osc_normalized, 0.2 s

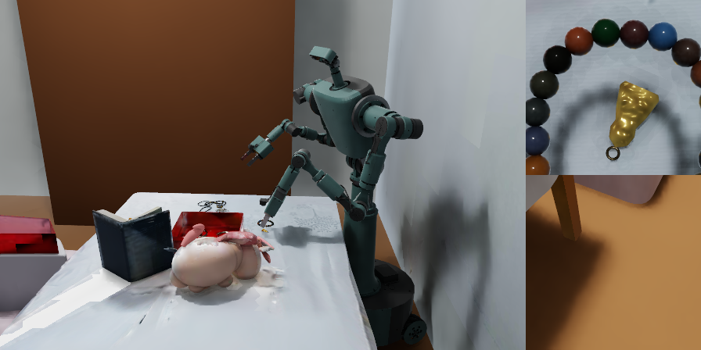R 321 -416 86, 78 0 -63, 1 -100 2, 86. L 448 202 50, 37 -24 -90, -53 -85 0, 60. Camera 1020 1740 837, -32 -88 -34, -94 34 0

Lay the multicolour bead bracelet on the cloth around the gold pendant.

[0.000, 0.000, 0.000, 0.000, 0.000, 0.000, -1.00, -0.006, -0.002, -0.041, -0.002, -0.001, 0.000, 0.54]
